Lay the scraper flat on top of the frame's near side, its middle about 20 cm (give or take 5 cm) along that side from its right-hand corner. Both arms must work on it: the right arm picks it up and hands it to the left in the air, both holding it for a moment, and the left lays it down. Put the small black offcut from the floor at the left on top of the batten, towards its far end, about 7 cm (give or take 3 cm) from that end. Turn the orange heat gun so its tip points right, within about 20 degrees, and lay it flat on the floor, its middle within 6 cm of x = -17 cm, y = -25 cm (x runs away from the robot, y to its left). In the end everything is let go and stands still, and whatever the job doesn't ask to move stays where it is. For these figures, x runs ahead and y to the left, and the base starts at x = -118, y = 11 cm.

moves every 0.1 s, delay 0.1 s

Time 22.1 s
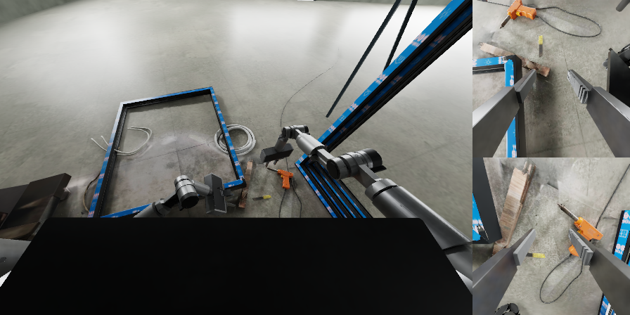C556 R554702376499600509596499528048e575594308 L498686315553584510517500402046e409635259 E500556

B518494502
B518494502
B518494502
B518494502
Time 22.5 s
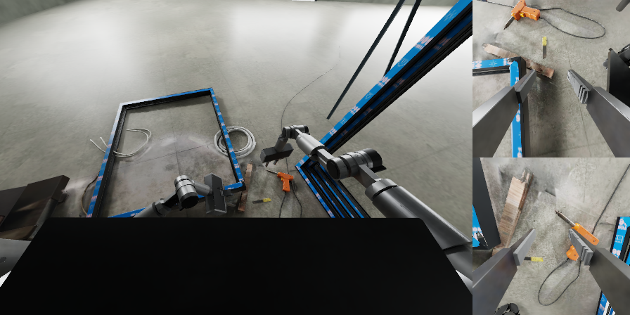C556 R552700373499600509597499526048e573592305 L496685313553584509516500401046e405633258 E500556

B518494502
B518494502
B518494502
B518494503
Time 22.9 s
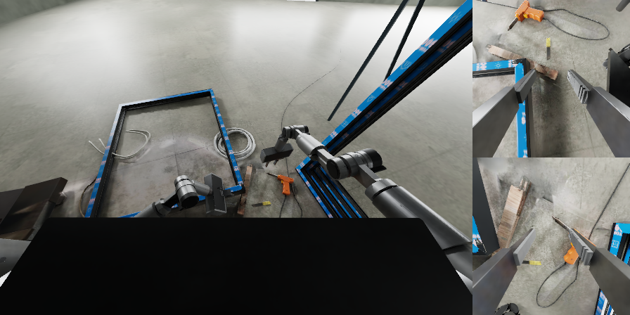C556 R557699369499600509596499526048e578591301 L501683309553584509516500401046e410632253 E500556

B518494503
B518494502
B518493502
B518493502
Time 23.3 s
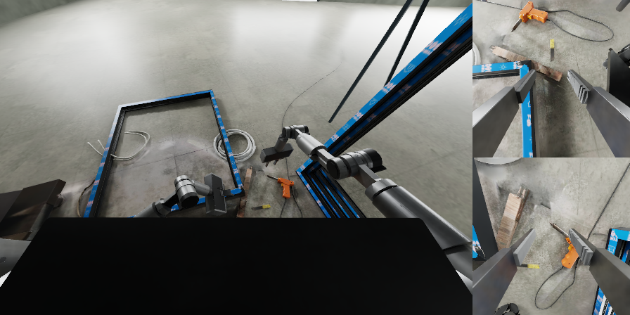C555 R554699373499600509596499528048e575591306 L498684313553584510517500402046e409632256 E500556

B518493502
B518494502
B518494502
B518494502
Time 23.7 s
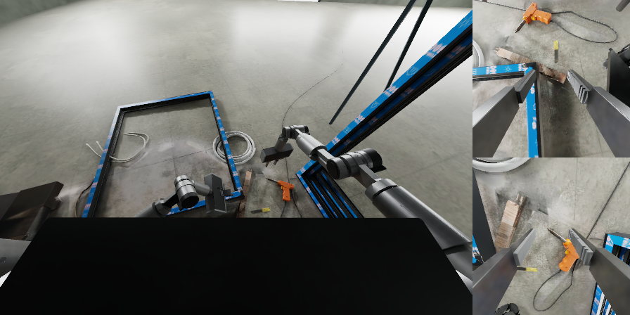C555 R547699374499600509596499526048e568591306 L491684314553584509516500401046e401632258 E500556

B518494502
B518494502
B513495502
B508497501
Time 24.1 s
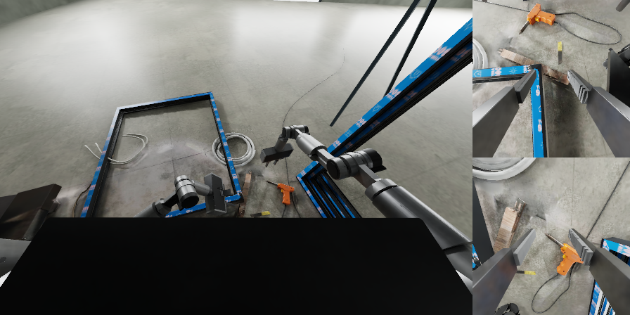C556 R553697372499600509596499527048e574589304 L497681312553584509516500401046e407630256 E500556

hold
hold
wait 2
R501502500500499500500e501500500
R504504501501496500500e503505498
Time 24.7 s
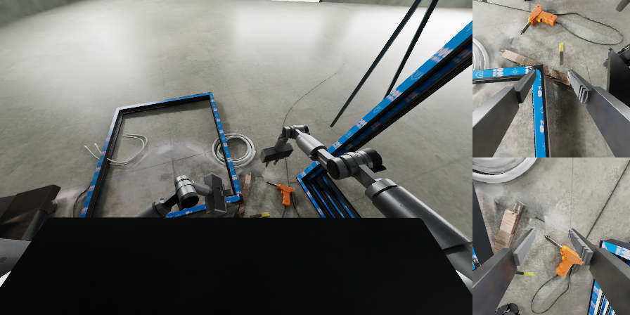C556 R553697372499600509596499527048e574589304 L497681312553584509516500401046e407630256 E500556

R508508501501493500500e508514494
R511512499502490500500e511520491
R513515497503487499500e515528485
R514519491502483499500e517530482
